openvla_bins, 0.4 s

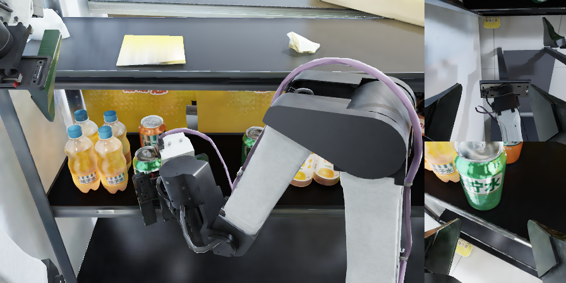R -85 101 720, -40 -30 87, 91 -28 32, 87. L -274 -44 506, 2 47 88, 100 1 -3, 87. Camera 566, 0 -81 -58

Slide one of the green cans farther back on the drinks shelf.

124 129 130 131 126 129 255 128 128 128 128 128 128 255
